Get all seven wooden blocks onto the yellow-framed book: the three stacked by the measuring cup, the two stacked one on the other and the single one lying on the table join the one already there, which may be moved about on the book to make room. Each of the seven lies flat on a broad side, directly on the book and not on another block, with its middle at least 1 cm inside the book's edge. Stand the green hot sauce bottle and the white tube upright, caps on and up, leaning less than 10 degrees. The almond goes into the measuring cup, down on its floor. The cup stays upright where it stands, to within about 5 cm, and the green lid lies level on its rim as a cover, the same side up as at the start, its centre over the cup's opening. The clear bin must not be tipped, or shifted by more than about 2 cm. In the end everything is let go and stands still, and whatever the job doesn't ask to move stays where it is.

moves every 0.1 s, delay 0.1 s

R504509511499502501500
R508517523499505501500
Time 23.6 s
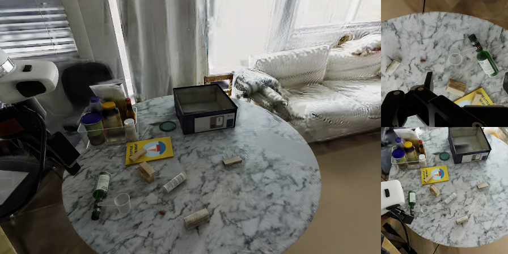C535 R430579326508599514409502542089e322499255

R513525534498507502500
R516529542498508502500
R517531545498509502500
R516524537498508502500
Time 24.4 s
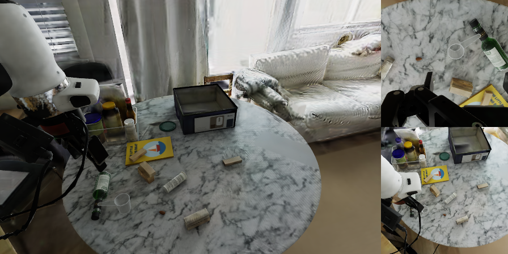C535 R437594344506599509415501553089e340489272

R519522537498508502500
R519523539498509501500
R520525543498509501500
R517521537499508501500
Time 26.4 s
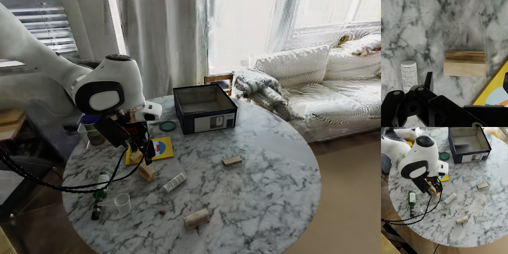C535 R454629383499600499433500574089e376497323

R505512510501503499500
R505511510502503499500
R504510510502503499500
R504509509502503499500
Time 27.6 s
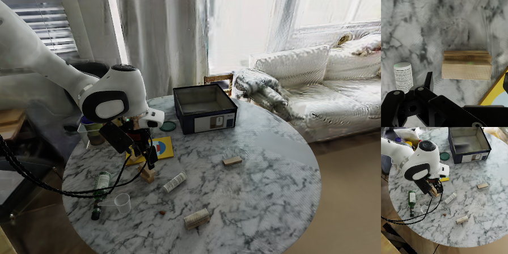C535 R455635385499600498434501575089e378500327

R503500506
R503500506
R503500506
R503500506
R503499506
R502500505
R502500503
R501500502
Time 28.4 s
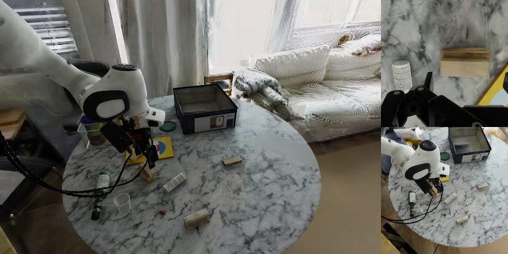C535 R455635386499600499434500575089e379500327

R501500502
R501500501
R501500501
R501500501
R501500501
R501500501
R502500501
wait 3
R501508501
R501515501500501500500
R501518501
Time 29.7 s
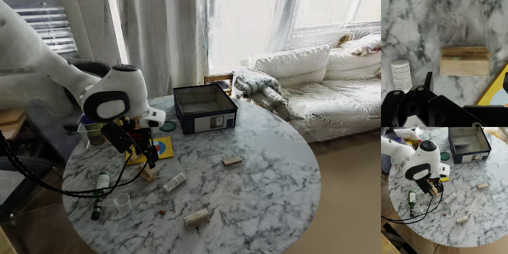C535 R455636386499600500435500576089e379501328

R501519501
R501516501
R501513501
R501510501
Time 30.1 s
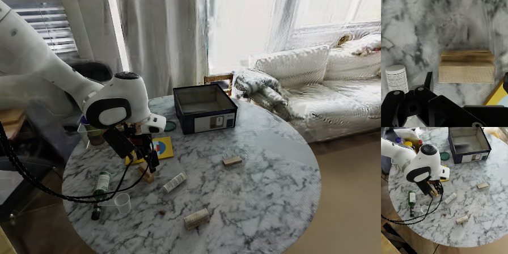C535 R455642386499600500436500576089e381503330

R501508500
R501508500
R501509500
R501506500
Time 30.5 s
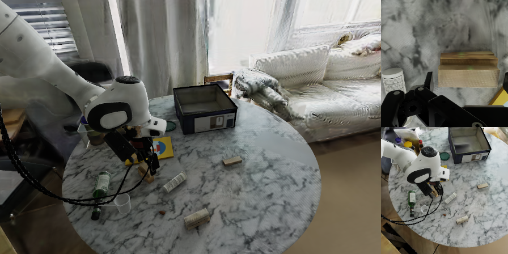C535 R455644386499600500436500577089e382504332

R501504500
hold
hold
hold
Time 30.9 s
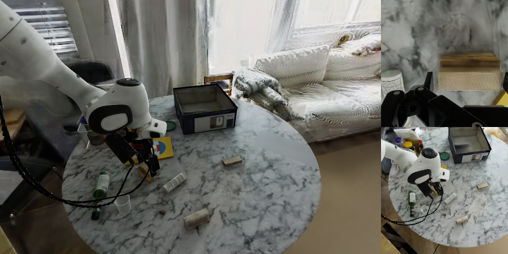C535 R456645386499600500436500577089e382505332

hold
hold
hold
hold
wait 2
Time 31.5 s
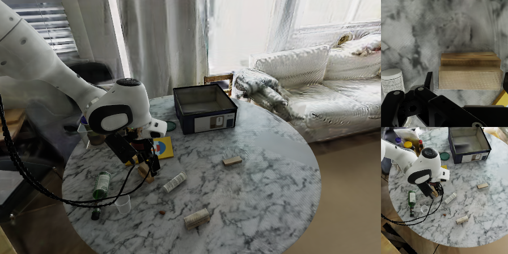C535 R456645386499600500435500576089e383505332

hold
R500500500500501500460
R500500500500501500460
R500500500500501500460
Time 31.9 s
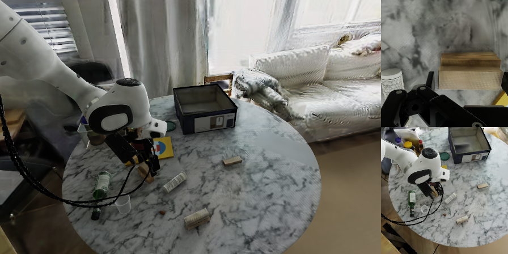C535 R456645386499600500435500576081e383505332

R500500500500501499460
R499500500500501500460
R499500499500500500460
hold
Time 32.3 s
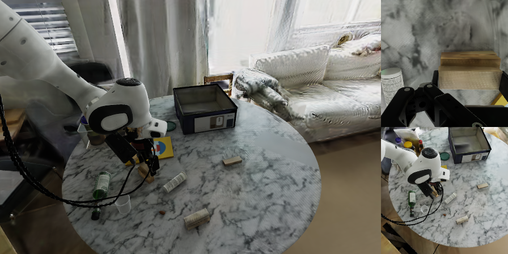C535 R456645387500600500435500576075e382505332

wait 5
R499493499
R499486499
R501472502500502500490
R502459505500503500490
R507458516499509500490
R511461525498515501490
R509474520497513501490
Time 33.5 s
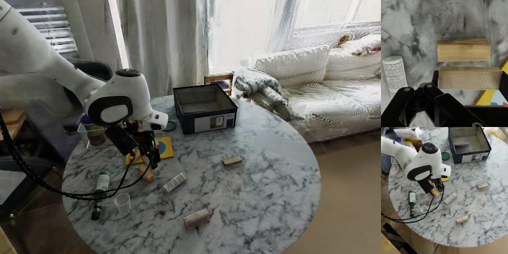C535 R458636391500600503440497580075e381503330

R512489525496515501490
R516501529495517501490
R517507529495517501490
R520511535495519501490
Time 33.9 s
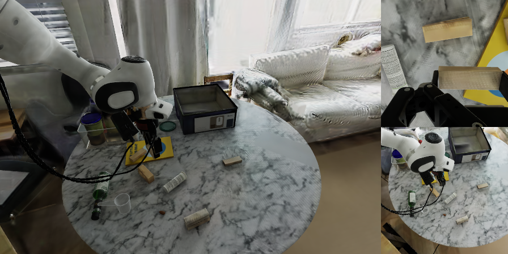C535 R461632398500600504449497586075e382504332

R522513539496520501490
R520511537496519501490
R519517536496518501490
R517522532496516501490
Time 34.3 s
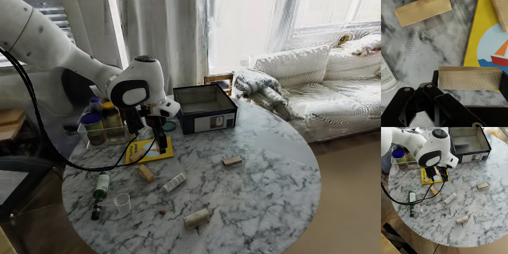C535 R468636409500600503466497594075e386513340

R515524527496514500490
R511525519496510500490
R507522513496507500490
R504518508496506500490
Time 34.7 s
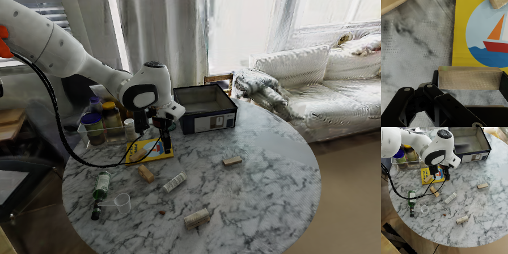C535 R471644415499600503475497597075e389521345

R503510505497505500490
R502507504497504500490
R501506503497503500490
R501506502497503500490
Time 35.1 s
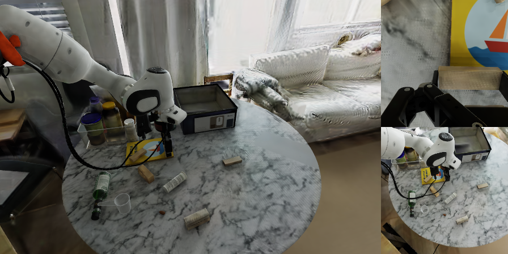C535 R472647415499600502476498597075e391524347

R501507502498503500490
R501508502498503500490
R501508502498503499490
R502505503498502499490
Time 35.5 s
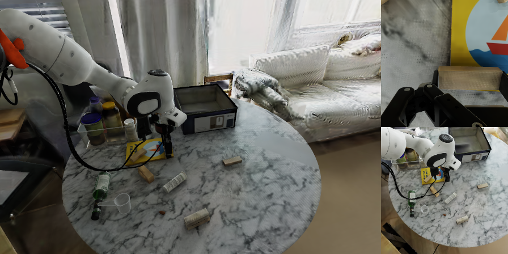C535 R471650415498600501477498597075e391526348

R502503503498502499490
R503501504499502499490
R502501503499502499490
R502501503498502499490
R502501503498502499490
R502501503498502499490
R502501503498502499490
R502501502498502499490
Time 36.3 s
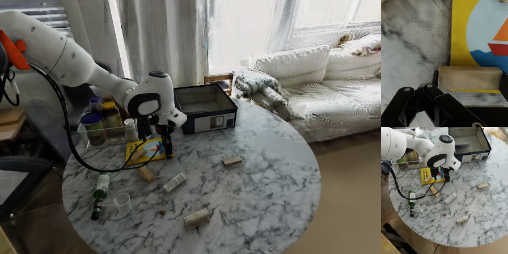C535 R472651415498600501477498597075e391527348

R501501502498502499490
R501501501498502499490
R501501501498502499490
R500501500498502499514
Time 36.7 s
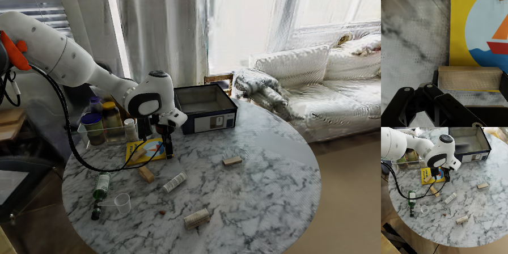C535 R472651416499600501477498597075e391527348

R500501500498502499514
R500501500498502499514
R501500501498502499508
R501499501
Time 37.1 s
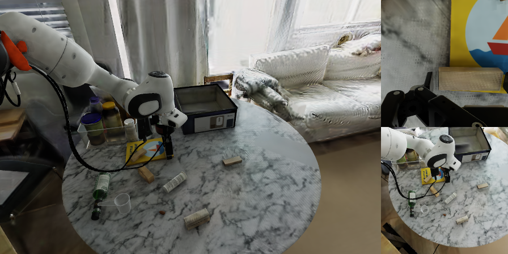C535 R472651416499600501477499597089e391527349

hold
hold
hold
hold
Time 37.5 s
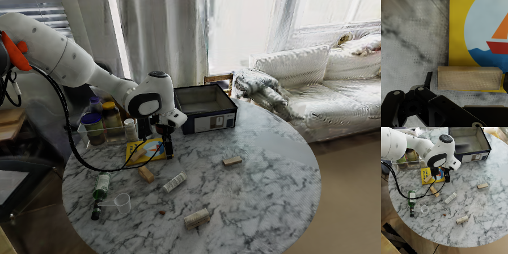C535 R472651416499600501478499598089e391527349

hold
hold
hold
hold
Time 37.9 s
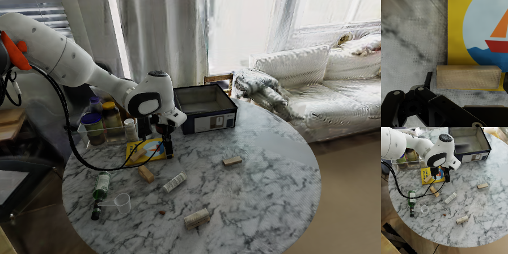C535 R472651416500600500479500598089e391528349

R500490498
R500480498
R496462491500496500500
R490447483500493500500
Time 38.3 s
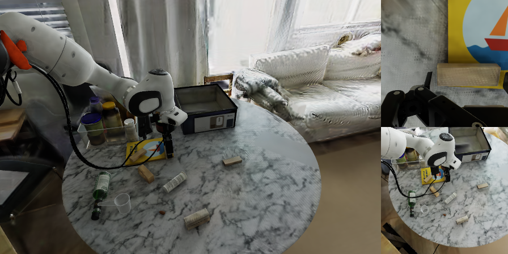C535 R473649416500600500479500598089e390527349

R482448470500487500500
R474456458500482501500
R469468452500480501500
R467477447500479501500
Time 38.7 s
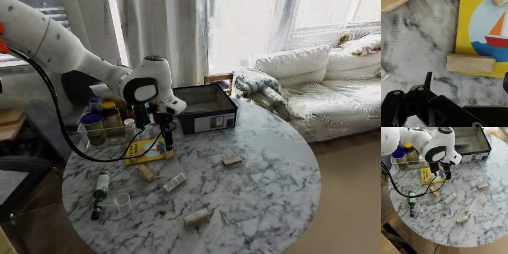C535 R470636410500600499468501595089e387517343

R467482447501477500500
R469485450502478499500
R471491453503479499500
R473495458503480499500
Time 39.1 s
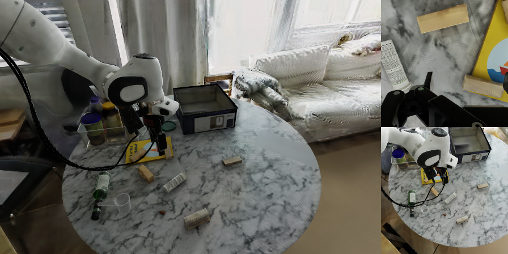C535 R463632398498600497452502588089e382507336

R477498463503482499500
R481499472503485498500
R485502481503488498500
R488505488503491498500
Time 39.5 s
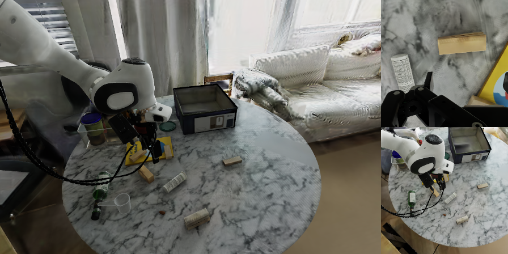C535 R458634389498600497442501581089e380503331

R491506492503492498500
R493507494503493498500
R495507495503494498500
R496507495503494498500
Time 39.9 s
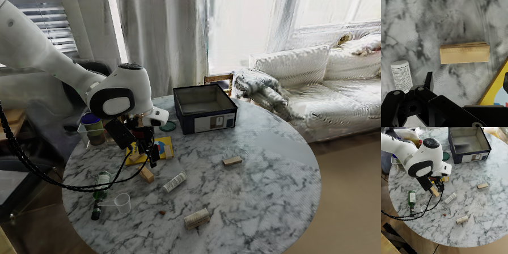C535 R456636387498600497440501580089e380502330

R497508496503494498500
R497507497503494498500
R498505498503495498500
R499503499503495498500
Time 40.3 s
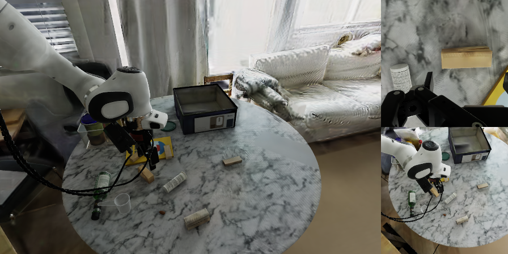C535 R456638386498600497439501579089e380502330

R499502500503496498500
R499502500503496498500
R499502500503496498500
R499502500503496498500
R499501500503496498500
R499501500503496499500
R498501499503496499500
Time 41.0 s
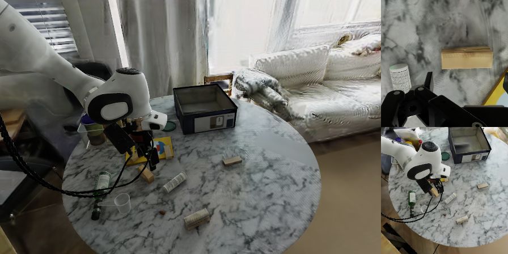C535 R456638387499600498438501579089e380502330

R499499500502497499500
R499499500502497499500
R499499500502497499500
R499499500502497499500
R499499500502497499500
R499499500502497499500
R499499500502497499500
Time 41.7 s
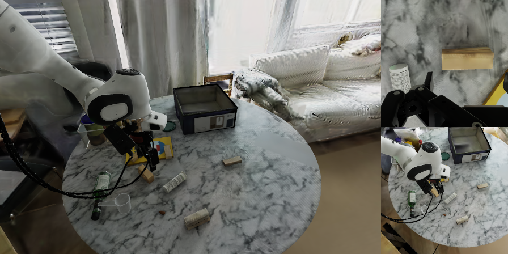C535 R456639386499600498437501578089e380502330

R499499500
R498498499
R498497499
R498496499
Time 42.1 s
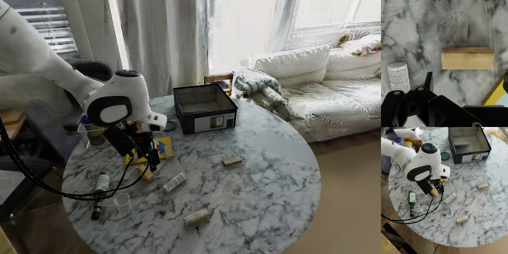C535 R456639386500600499436500577089e381502330

R498496499
R498496499
R498496499
R498497499
R499498500
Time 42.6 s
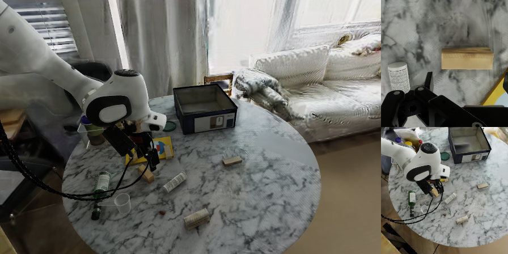C535 R456638386500600500435500576089e380502329

hold
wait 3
R497509498
R495515497
R493519496
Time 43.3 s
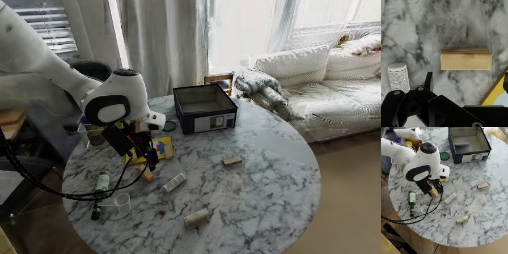C535 R455639386500600500435500576089e380501329

R496520498
R499520500
R502519501
R503517502
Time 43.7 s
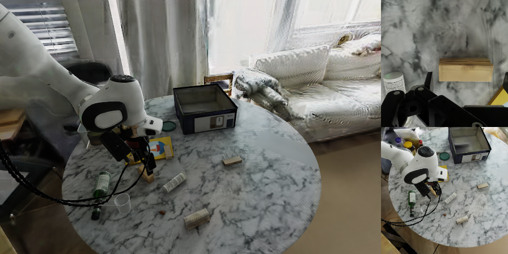C535 R453643385500600499435500576089e380502330

R503517503
R503516503
R503516504
R503514504
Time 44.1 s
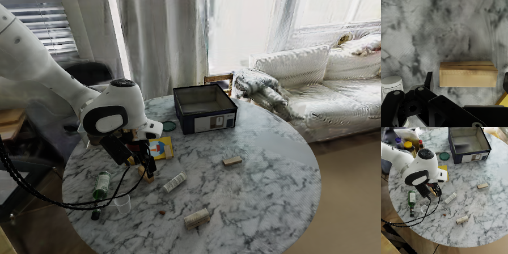C535 R453646384500600499435501576089e381503331

R503511504
R503509505
R503507505
R503506505
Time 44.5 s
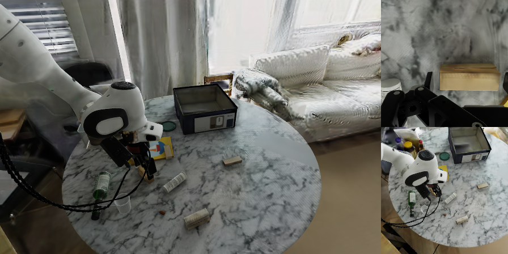C535 R453647384500600499435501576089e382504332

R503506505
R503506505
R503506505
R504506504
R504505504
R503503503
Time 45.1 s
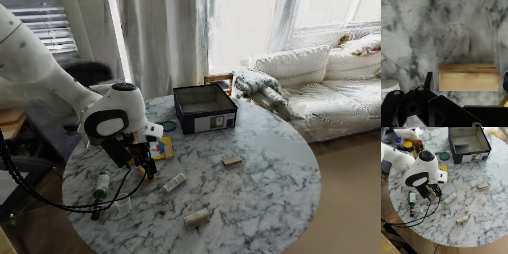C535 R453648385500600500435500576089e382505332

R502502503
R502501502
R502500502
R502500502
R501500502
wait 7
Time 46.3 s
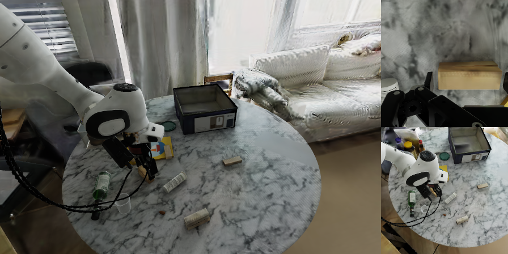C535 R453649385500600500435500576089e383505333

hold
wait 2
R500500499500499500460
R500500499500499500460
R500500499500499500460
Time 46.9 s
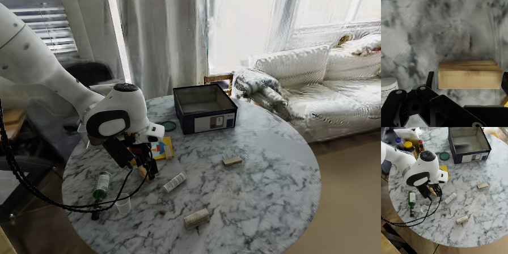C535 R454649386500600500435500576081e383505333

R500500499500500500460
R499500499500500500460
R499500499500500500460
R499500499500500500460
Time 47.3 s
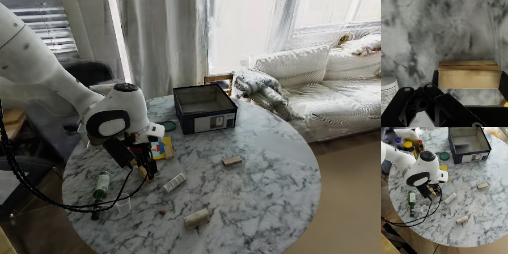C535 R454649386500600500435500576074e383505333

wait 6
R499492499
R499484499
R499468505500503500490
R499453511500506500490
R498454523499514501490
R497460532498520501490
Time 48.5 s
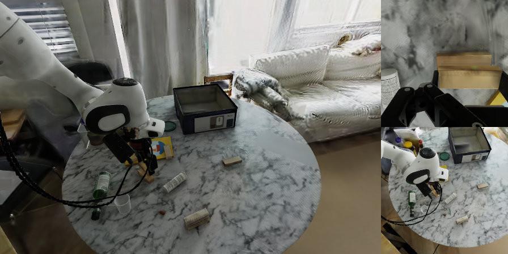C535 R454643388500600502437499577074e381504332

R497475526497517501490
R499489529497519500490
R501498532496523500490
R504502526496520500490
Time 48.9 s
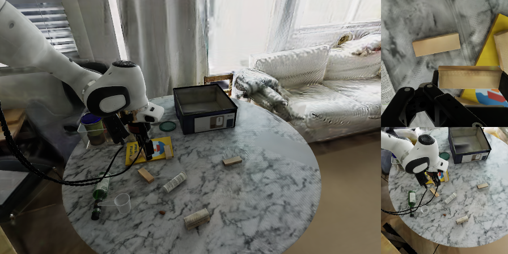C535 R453635399500600503450497587074e379503332

R505510531496521500490
R505514532496521500490
R505514528496518501490
R505518521497514501490
